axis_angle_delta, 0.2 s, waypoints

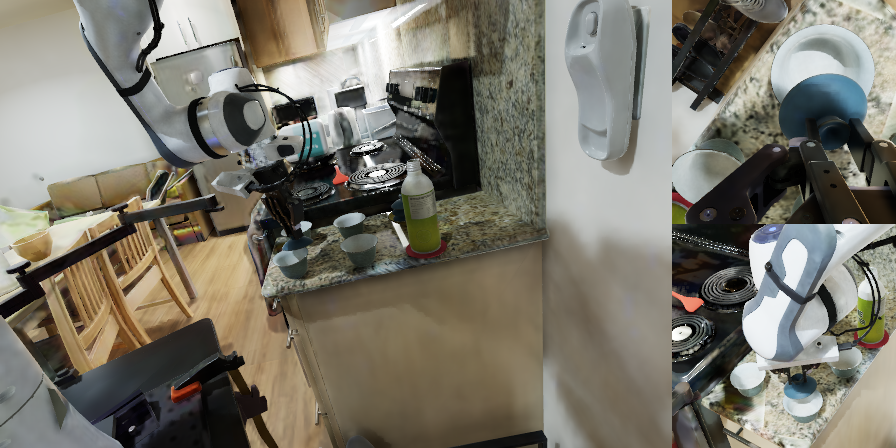R 429 323 95, 8 2 -100, -20 98 0, 27. Camera 229 -386 393, 36 85 -38, 85 -47 -23

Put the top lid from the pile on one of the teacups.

position: -2.6 -1.0 -0.2; rotation: 0.09 -0.39 0.92 3.3; gripper: 0.0
